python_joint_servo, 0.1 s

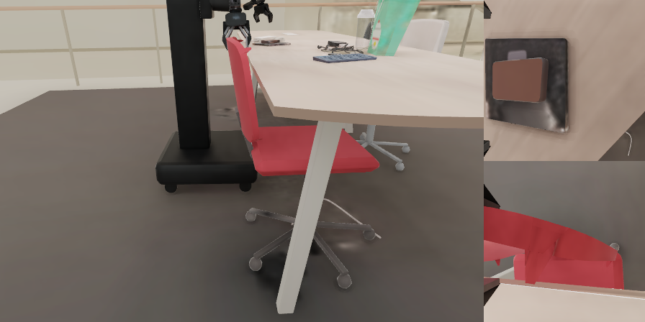R joints 79 -24 -48 -127 55 -8 57, 21 -556 78, 3 -31 -95, 100 0 4, 68. L joints 63 49 42 -142 -57 -27 -73, 203 394 129, 25 19 -95, -64 77 -1, 107. Camera 17 -1898 202, 1 91 -41, 100 -2 -1
right.servo_j([1.382, -0.422, -0.843, -2.218, 0.954, -0.140, 0.993])
right.gripper.move(0.068)
left.servo_j([1.098, 0.863, 0.724, -2.474, -1.003, -0.471, -1.272])
left.gripper.move(0.107)

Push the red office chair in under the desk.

right.servo_j([1.381, -0.424, -0.841, -2.220, 0.955, -0.138, 0.995])
right.gripper.move(0.107)
left.gripper.move(0.106)
